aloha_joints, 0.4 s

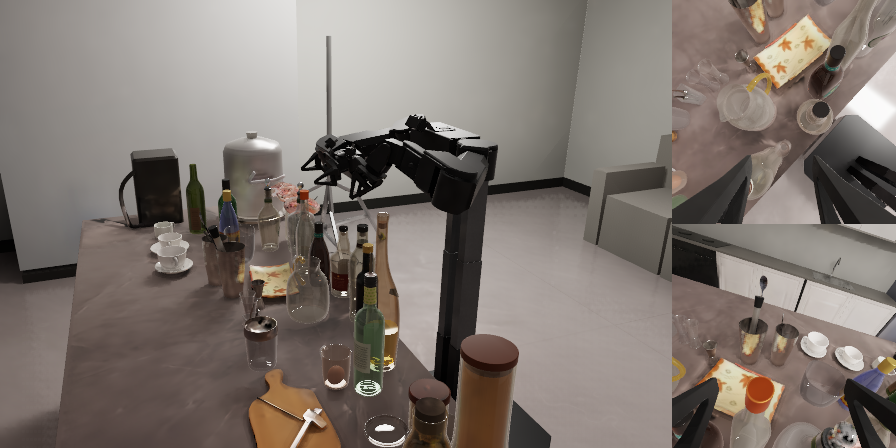R joints -65 48 93 -139 -1 -76 76, 400 -177 353, 97 9 -25, 15 -96 23, 99. L joints 92 -50 -80 137 85 39 -72, 354 118 365, 44 -33 -84, -73 -67 -12, 47. Camera 1002 1680 887, -33 -88 -34, -94 35 0
[1.610, -0.867, -1.395, 2.396, 1.488, 0.688, -1.255, 0.47, -1.139, 0.830, 1.618, -2.431, -0.011, -1.324, 1.331, 0.99]

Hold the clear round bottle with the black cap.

[1.569, -0.741, -1.470, 2.316, 1.504, 0.629, -1.257, 0.48, -0.907, 0.756, 1.586, -2.399, 0.170, -1.290, 1.323, 0.99]
